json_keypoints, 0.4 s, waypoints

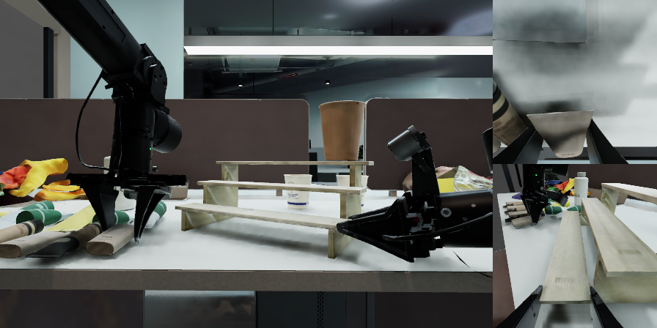R 317 -134 39, 54 83 -17, 84 -55 -1, 49. L 360 176 16, -22 0 -98, 0 -100 0, 37. Camera -38 -5 116, 100 2 0, 2 -100 0
{"right": {"points": [252.6, -233.5, 59.1, 288.3, -115.5, 39.3, 345.9, -153.1, 38.7]}, "left": {"points": [386.2, 175.5, 133.1, 359.9, 147.4, 15.8, 360.0, 204.8, 16.1]}}

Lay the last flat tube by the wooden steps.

{"right": {"points": [252.4, -233.4, 59.2, 279.6, -109.7, 39.4, 354.7, -159.0, 38.6]}, "left": {"points": [386.6, 175.8, 132.8, 359.3, 141.2, 15.8, 359.4, 211.8, 16.2]}}
